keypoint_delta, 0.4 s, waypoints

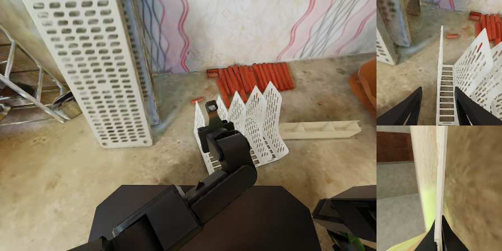R 556 695 -164, 45 32 -83, -15 95 28, 3. L 57 488 253, -21 71 67, 95 -2 32, 45. Base. Camera 771, -2 88 48, 100 2 0

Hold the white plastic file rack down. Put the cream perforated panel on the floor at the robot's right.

R502500498499504502501496499 L500500500504500502496500499 B500500500
